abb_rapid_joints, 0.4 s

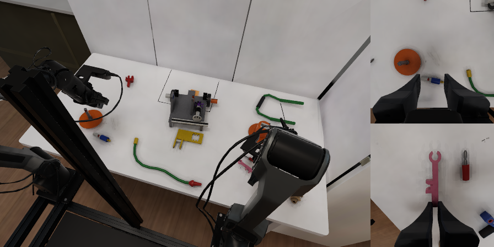R joints -13 93 -34 1 34 -78, 214 -353 44, -1 1 -100, 90 -44 -1, 9. L joints -13 69 -43 8 48 -16, 256 269 172, 34 -1 -94, -3 -100 0, 39. Camera -159 -195 799, 55 16 -82, 29 -96 0
T_ROB_R: MoveAbsJ [-13.0,93.0,-34.2,0.9,34.4,-77.7], vmax, fine, tool0;
T_ROB_R: g_MoveTo 9.0;
T_ROB_L: MoveAbsJ [-13.3,68.8,-43.4,8.0,48.4,-16.0], vmax, fine, tool0;
T_ROB_L: g_MoveTo 38.5;

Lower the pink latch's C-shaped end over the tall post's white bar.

T_ROB_R: MoveAbsJ [-6.6,91.5,-35.7,13.2,41.1,-81.7], vmax, fine, tool0;
T_ROB_R: g_MoveTo 0.0;
T_ROB_L: MoveAbsJ [-13.6,67.0,-50.6,7.3,57.5,-15.0], vmax, fine, tool0;
T_ROB_L: g_MoveTo 37.6;
